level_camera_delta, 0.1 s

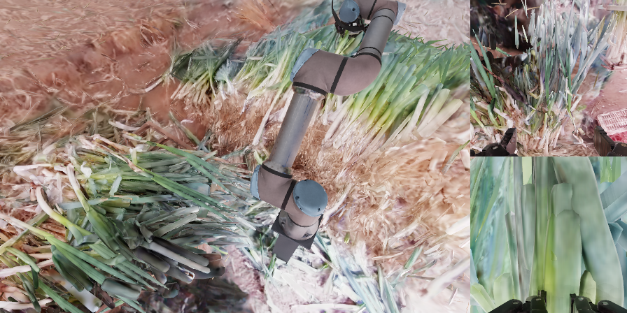R 550 624 1205, 19 94 28, 83 0 -56, 24. L -553 507 -253, -44 85 27, -52 0 -85, 88. Camera 1361, 0 80 60, 100 0 0

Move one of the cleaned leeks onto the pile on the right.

R513535507497500502476
